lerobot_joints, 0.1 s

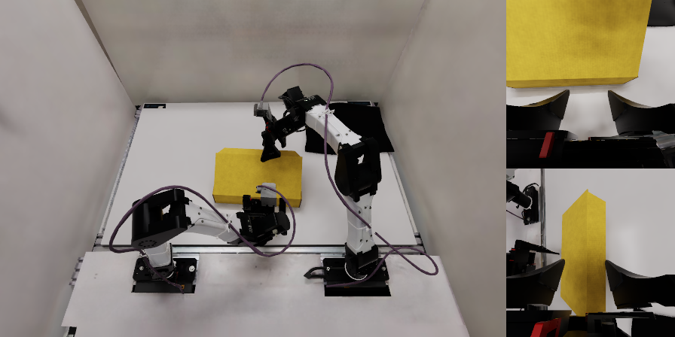R joints 23 121 110 -58 -53 -44, 369 -16 174, -12 81 -57, 95 -7 -30, 82. L joints -77 100 48 1 -58 -51, 203 -21 73, 90 -14 -40, -12 -99 6, 85. Camera -209 2 946, 54 2 -84, 1 -100 -2
{"right_j1.pos": 23.0, "right_j2.pos": 121.1, "right_j3.pos": 109.7, "right_j4.pos": -58.5, "right_j5.pos": -53.0, "right_j6.pos": -43.5, "right_grip.pos": 96, "left_j1.pos": -77.1, "left_j2.pos": 100.1, "left_j3.pos": 48.0, "left_j4.pos": 0.5, "left_j5.pos": -58.3, "left_j6.pos": -50.9, "left_grip.pos": 99}

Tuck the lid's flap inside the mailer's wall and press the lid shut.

{"right_j1.pos": 22.9, "right_j2.pos": 121.8, "right_j3.pos": 109.9, "right_j4.pos": -58.6, "right_j5.pos": -53.0, "right_j6.pos": -43.4, "right_grip.pos": 96, "left_j1.pos": -77.3, "left_j2.pos": 101.6, "left_j3.pos": 46.2, "left_j4.pos": 1.5, "left_j5.pos": -61.3, "left_j6.pos": -49.5, "left_grip.pos": 100}
